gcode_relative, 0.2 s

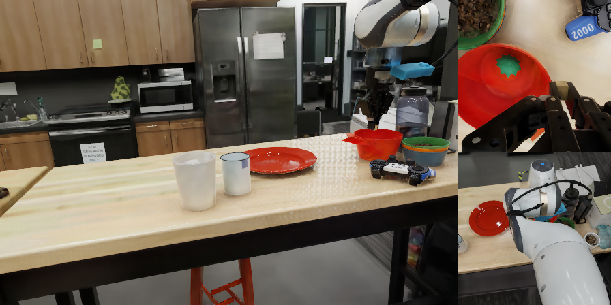R 507 -232 122, 9 -1 -100, 6 100 -1, 14. Camera 3 605 314, 80 -53 -27, -57 -82 -7

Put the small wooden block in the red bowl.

G91 G1 X13.7 Y-23.8 Z-0.7 A0.3 B-0.6 C-0.9 S0.0
